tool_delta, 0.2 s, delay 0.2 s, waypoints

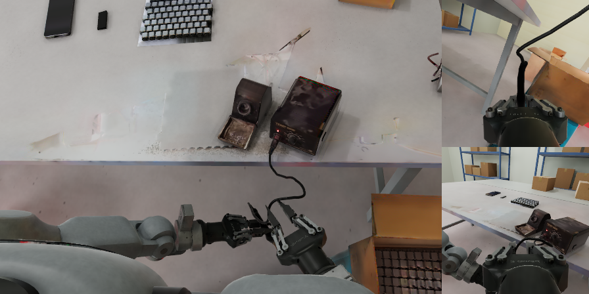R 20 734 248, -41 37 83, 88 -7 47, 21. L 11 1040 294, 94 31 15, 27 -39 -88, 19. Camera 856, -10 88 46, 99 11 0

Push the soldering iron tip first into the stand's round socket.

R496500456500498500501 L500500501500500501481
